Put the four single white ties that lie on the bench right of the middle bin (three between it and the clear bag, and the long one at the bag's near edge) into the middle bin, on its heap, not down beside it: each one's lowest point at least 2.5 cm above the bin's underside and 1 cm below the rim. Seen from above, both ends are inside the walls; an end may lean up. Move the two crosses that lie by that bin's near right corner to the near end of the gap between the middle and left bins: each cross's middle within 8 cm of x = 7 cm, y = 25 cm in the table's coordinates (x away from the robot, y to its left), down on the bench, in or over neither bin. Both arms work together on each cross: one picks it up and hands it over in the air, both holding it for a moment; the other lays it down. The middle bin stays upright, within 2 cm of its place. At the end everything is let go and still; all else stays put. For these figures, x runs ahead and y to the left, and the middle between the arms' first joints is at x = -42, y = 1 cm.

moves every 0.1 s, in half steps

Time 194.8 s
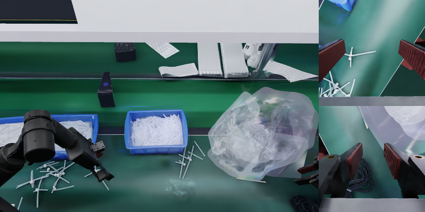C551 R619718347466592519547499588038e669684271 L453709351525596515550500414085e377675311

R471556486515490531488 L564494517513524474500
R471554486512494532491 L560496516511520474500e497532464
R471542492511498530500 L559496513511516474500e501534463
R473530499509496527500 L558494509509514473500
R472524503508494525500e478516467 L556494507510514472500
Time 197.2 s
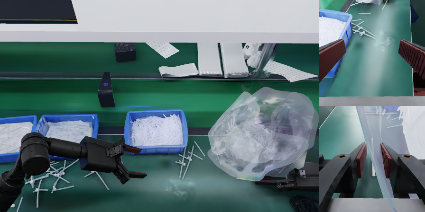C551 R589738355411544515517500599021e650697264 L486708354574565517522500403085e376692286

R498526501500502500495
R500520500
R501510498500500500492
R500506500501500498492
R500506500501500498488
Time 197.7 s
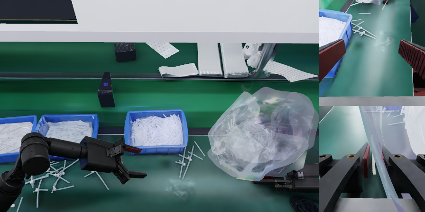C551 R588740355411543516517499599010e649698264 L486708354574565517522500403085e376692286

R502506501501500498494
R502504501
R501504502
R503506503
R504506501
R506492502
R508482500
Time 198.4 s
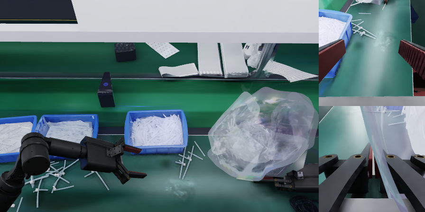C551 R589740354411543516517499599003e649698263 L486708354574565517522500403085e376692286

R513476497
R515474498
R511484499
R504496501
hold
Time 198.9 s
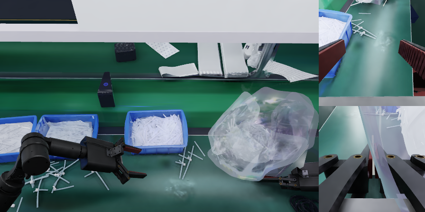C551 R591736354411544516517499598003e650698262 L486708354574565517522500403085e376692286

hold
R487496493
R473492485
R441492472500502500500
R414496465
R398498465500504500500
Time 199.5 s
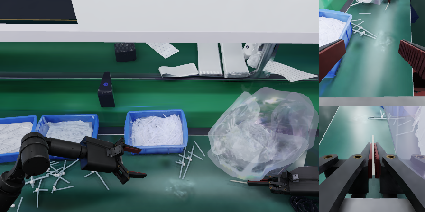C551 R581735350412544517519499598003e646700256 L486708354574565517522500403085e376692286

R393498468499506502500
R389496475501506502500
R389494481500508500500
R387488491500510500500
R386484499502512501500
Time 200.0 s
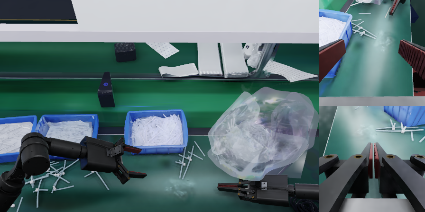C551 R550733345414544524527500596002e628705244 L486708354574565517522500403085e376692286

R389476512502514501500
R390472518502514501500
R395468530502516501500
R397462539501518502500e469498508
R402460549502518501500e483498525
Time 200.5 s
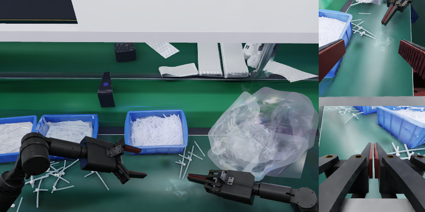C551 R523727352418544537542501591002e612705242 L486708354574565517522500403085e376692286

R410462553502514499500
R418458567502516499500
R422454575502516501500e457492559
R436458585502514501500e481492580
R452464595504510499500
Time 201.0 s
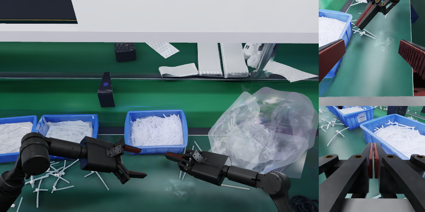C551 R506718368424544547553501585002e603704253 L486708354574565517522500403085e376692286

R477474604502506499500
R498482611e520478611
R516500604502498501500e551476611
R533520602502494499500
R530536574
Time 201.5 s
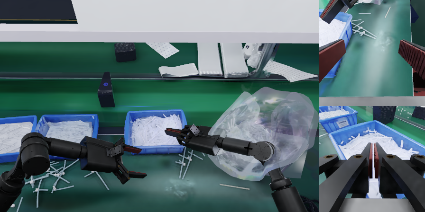C551 R505717394424544548554499584002e606698278 L486708354574565517522500403085e376692286

R522540549498498499500
R511534530500496500500
R505528520
R501516511499500502514
R501508504499500502514
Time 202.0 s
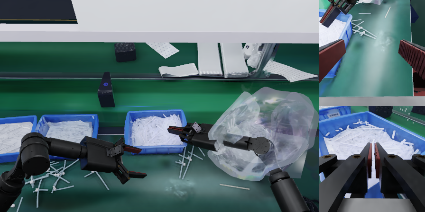C551 R508725401423544547552500585004e607696284 L486708354574565517522500403085e376692286

R500502500500500500511
hold
hold
hold
hold
R501496498496502493500
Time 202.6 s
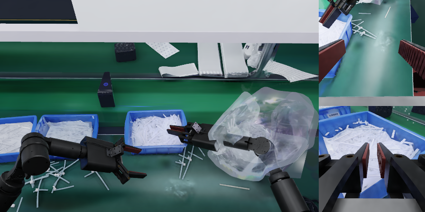C551 R509725401424545547553501585014e607695285 L486708354574565517522500403085e376692286

R500490494491502487500
R501482490489500479500
R501480490486500474500
R504476486485498469500
R505474483484498467500
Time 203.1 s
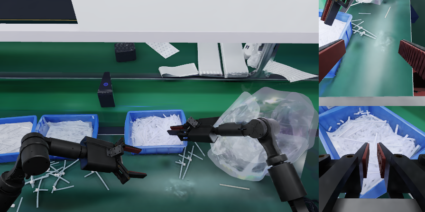C551 R509723398434563541554502584014e604690293 L486708354574565517522500403085e376692286

R509472473479498461506
R512472464476496457506
R517474451477488453509
R525476438475482452506
R536486425478478457508
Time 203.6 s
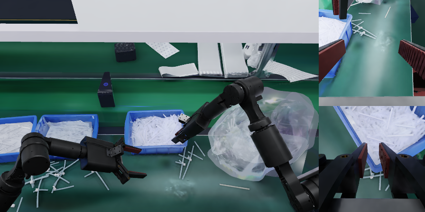C551 R514718386463591520548501588021e593669311 L486708354574565517522500403085e376692286

R543494416483472462506
R550508406489468470508
R558516397493464473505
R566524398495462480507
R570526401496464484505
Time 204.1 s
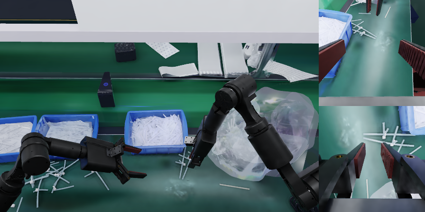C551 R529720359487599502516500599028e596668313 L486708354574565517522500403085e376692286

R577532405499464489506
R582532408500464492500
R596532420500472494500
R601530432499478498500
R614524466501496498500
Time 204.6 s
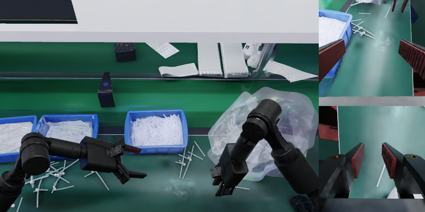C551 R552727338492600499490500600031e616679306 L486708354574565517522500403085e376692286

R620516499501512498500
R607514534500526500500
R590514557500536500500
R557520550501530498500
R527524532501518498500
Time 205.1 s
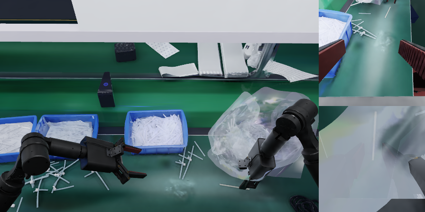C551 R573731348492600501512500599031e631682302 L486708354574565517522500403085e376692286

R509514515500506500500e512496501
R503504505e512494503
hold
hold
hold
hold
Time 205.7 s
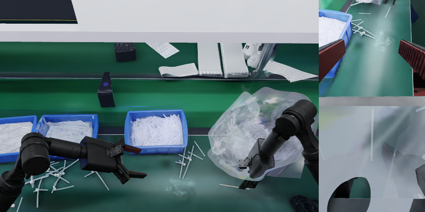C551 R573733348492600501514500599031e633682302 L486708354574565517522500403085e376692286

R499520498500502500492
R497538497500504500492
R497544495500504500484
R497544495500502500490
R499528496498500499493
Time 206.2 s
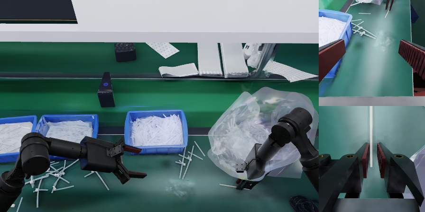C551 R573741348492600502516500599013e633684299 L486708354574565517522500403085e376692286

R501514498
R500506500
R500506500
R499504502
R499506502
R500506500502500501494
R498504499502500501494
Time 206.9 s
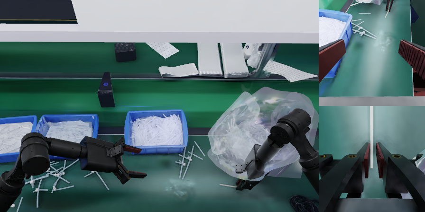C551 R573742348492600501516500599011e633685298 L486708354574565517522500403085e376692286

R503506495500500500495
R503502495
hold
hold
R502490499
R507478498
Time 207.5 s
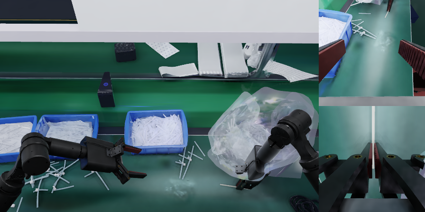C551 R573742348492600501516500599003e634685298 L486708354574565517522500403085e376692286

R511472497
R515474498e517486513
R510484501e514488510
R505494503
hold
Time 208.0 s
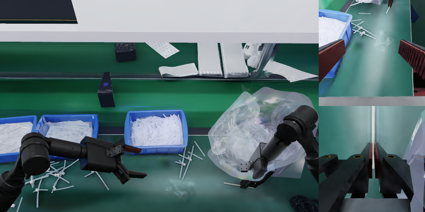C551 R576737347492600501516500599003e636683300 L486708354574565517522500403085e376692286

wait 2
R488498491500504500500
R475494483498506499500
R446492471500514500500
R421492463500522500500
R400488470499520502500
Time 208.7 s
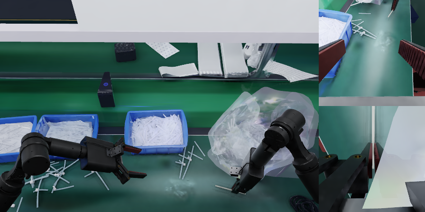C551 R564736342493600502530500595003e626684300 L486708354574565517522500403085e376692286

R393482484499520502500
R396474510500518500500
R400468527502514501500
R411462549502512501500
R418460561501510502500
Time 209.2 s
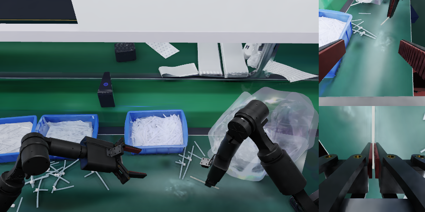C551 R540729348493600503543500590003e603678305 L486708354574565517522500403085e376692286

R427458574501510502500
R434460578501508502500
R439462583503508505500
R443462584502510507500
R446464587504514507500
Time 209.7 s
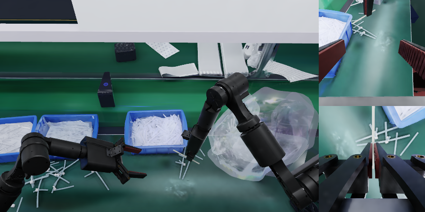C551 R525720369490599506552500586003e589663314 L486708354574565517522500403085e376692286

R447466590506516510500
R449474592510520515500
R452480595514526518500
R461496585516528519500
R468512574516530517500
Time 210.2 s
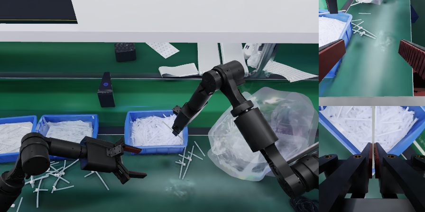C551 R514715390479596519567500574003e582654316 L486708354574565517522500403085e376692286

R475530555515524514500
R482540539511518511500
R489538524507512506500
R492530514505506503500
R497520505502502501513
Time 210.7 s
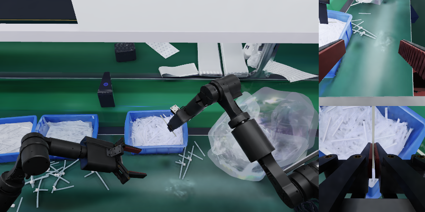C551 R509723401475591532578500562004e582660313 L486708354574565517522500403085e376692286

R498508501500500500513
R498502499500500500511
hold
hold
hold
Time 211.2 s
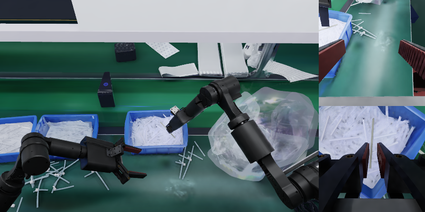C551 R509724401475592532578500562014e582661312 L486708354574565517522500403085e376692286

hold
R505492489498510499500
R512484476495518497500
R513478468495520497500
R513474466495524497500
R513476466495524497505
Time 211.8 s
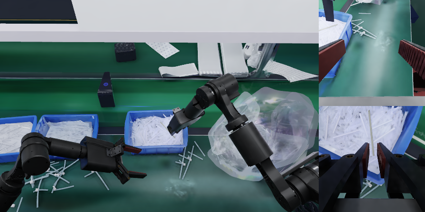C551 R513720394483593531589501546014e580661311 L486708354574565517522500403085e376692286

R513480466493524496505
R511484468495524497511
R509488467495524497510e496492501
R510496461495524497515e499496502
R513500460495522497511
